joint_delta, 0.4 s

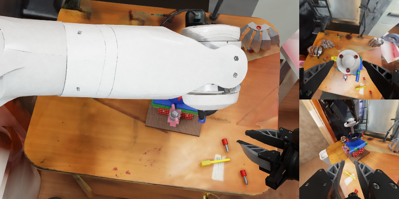R joints 3 -22 -68 -107 78 -34 7, 326 -176 156, 52 72 -47, 71 -67 -24, 29. L joints 0 -83 22 -89 -149 -3 69, 462 -57 228, 49 1 -87, 0 -100 -1, 81. Camera 95 19 924, 39 -1 -92, -2 -100 0

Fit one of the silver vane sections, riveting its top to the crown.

R465488495471480499389499 L475512483457484489528501
